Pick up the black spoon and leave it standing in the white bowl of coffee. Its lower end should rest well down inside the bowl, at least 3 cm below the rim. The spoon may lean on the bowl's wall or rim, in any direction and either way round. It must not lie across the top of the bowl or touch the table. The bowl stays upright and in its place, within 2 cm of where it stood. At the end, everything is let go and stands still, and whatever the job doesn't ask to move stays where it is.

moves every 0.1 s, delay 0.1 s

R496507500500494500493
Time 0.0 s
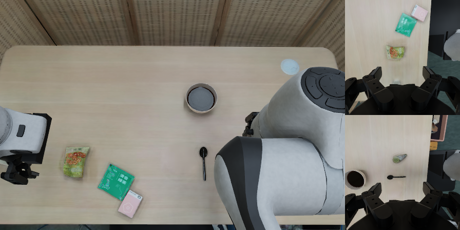C569 R547649282500600499502499400085e548563165 L422650283498600499496499400085e422563165

R493513499500488500493
R488523499500481500488
R485531498500477500492
R485537497500474500487
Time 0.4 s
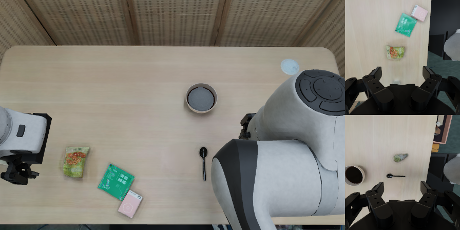C569 R545651283500600499512499401073e548563165 L422650283498600499496499400085e422563165

R486538497499473500492
R487539498499472500488
R488538498499472500493
R489538499500472500488
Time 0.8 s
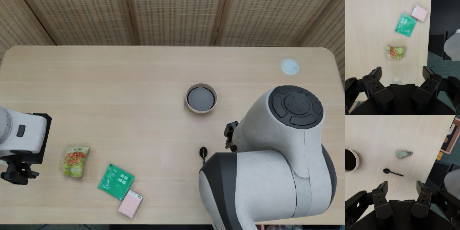C569 R541660282500600499537499407057e551562168 L422650283498600499496499400085e422563165

R489539498500472500493
R490539498499472500488
R490539498499472500492
R490539498499472500495
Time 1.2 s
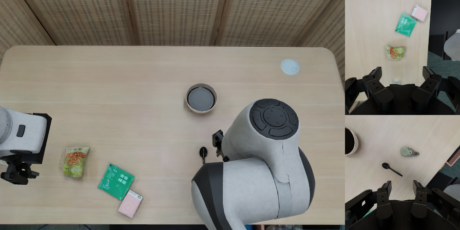C569 R537670282501600500560500420043e553560173 L422650283498600499496499400085e422563165

R491539498499471500500
R491540498499471500500
R492540498499472500500
R492541498499472500500
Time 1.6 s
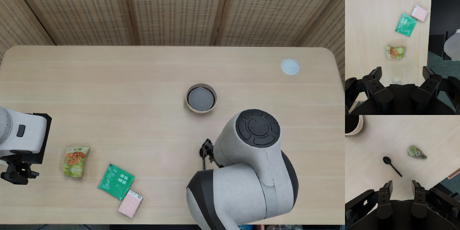C569 R535679282500600500580500439040e554558180 L422650283498600499496499400085e422563165

R493541498499472500500
R493541498499472500500
R494540498499473500500
R496531498499480500500
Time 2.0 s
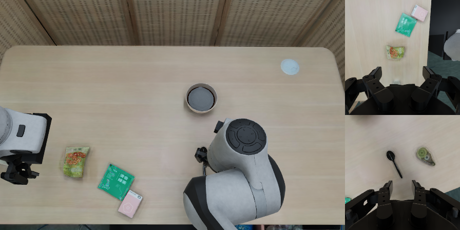C569 R532689282500600501593500463040e554556189 L422650283498600499496499400085e422563165

R497528498499481499500
R498525498499483499500
R497524498499484500500
R498522498499486500500
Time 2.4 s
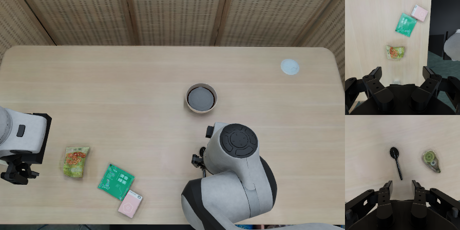C569 R531696281500600501598500480040e552555198 L422650283498600499496499400085e422563165

R499520498499488500500
R499518498499489500500
R499517498499490500500
R498517498499490500500
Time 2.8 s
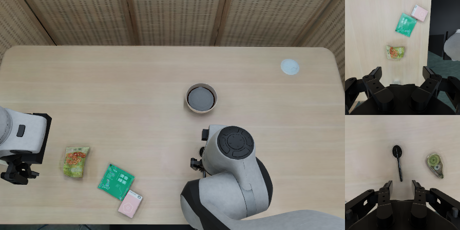C569 R531700281500600500600500490040e551555203 L422650283498600499496499400085e422563165

R498517498500490500500
R499514498500493500500
R499511497499495500500
R500508497499497500500
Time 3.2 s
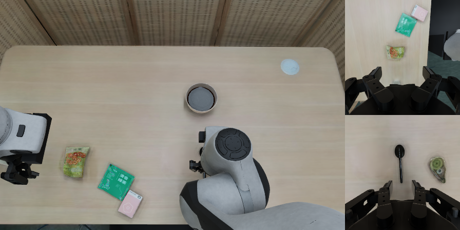C569 R530703282500600501600500498040e550555206 L422650283498600499496499400085e422563165

R500506497
R500505498
R500505498
R500505498
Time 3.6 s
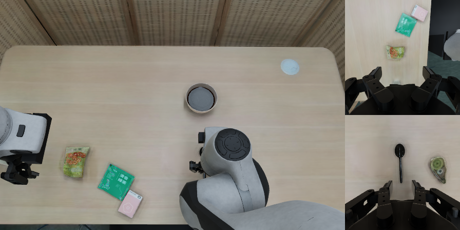C569 R530703281500600500600500499040e549555207 L422650283498600499496499400085e422563165

R499504498
R499503498
hold
hold
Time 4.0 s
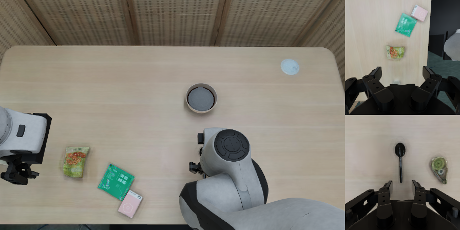C569 R530705281500600500600500500040e549555209 L422650283498600499496499400085e422563165

hold
hold
R499511501
R498521501
R498528501
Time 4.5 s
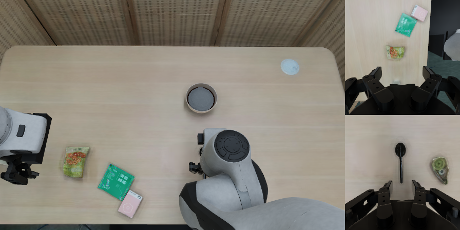C569 R530705281500600501600500500040e548555210 L422650283498600499496499400085e422563165

R499530500
R500528501
R500523502
R500518504
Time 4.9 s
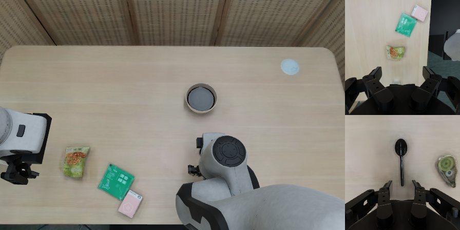C569 R530713280499600500600501499040e544557219 L422650283498600499496499400085e422563165

R499515506
R497513506
R496512506
R495512505
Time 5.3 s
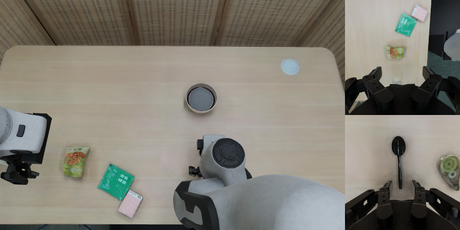C569 R531717280500600500600500499040e540559224 L422650283498600499496499400085e422563165

R496510505
R497507504
R498505505
R498503505
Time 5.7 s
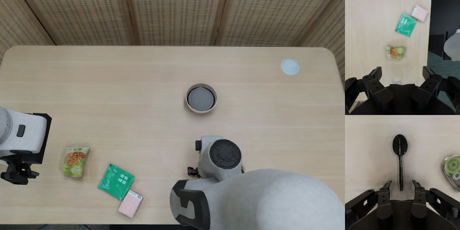C569 R530719280500600500600500500040e538560227 L422650283498600499496499400085e422563165

R498501505
R498501505
R498501504
R499501502
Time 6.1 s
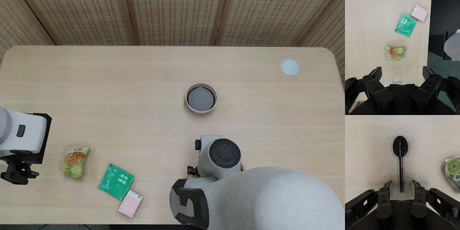C569 R530719281500600500600500500040e538560228 L422650283498600499496499400085e422563165

hold
hold
hold
hold
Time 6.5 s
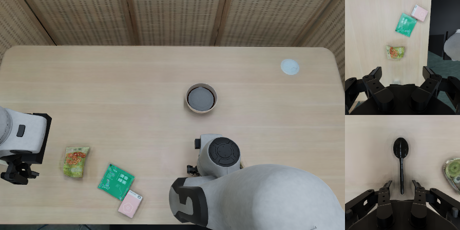C569 R530720281500600500600500500040e538560229 L422650283498600499496499400085e422563165

hold
R500499499500499500460
R500499499500499500460
R500499499500500500464
R500499499500500500473
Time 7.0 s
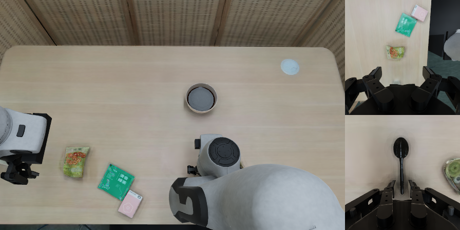C569 R530720281500600500600500500022e538560229 L422650283498600499496499400085e422563165

R499499499500500500483
R497500499500499500493
R497500499500499500493
R498500499500499500493
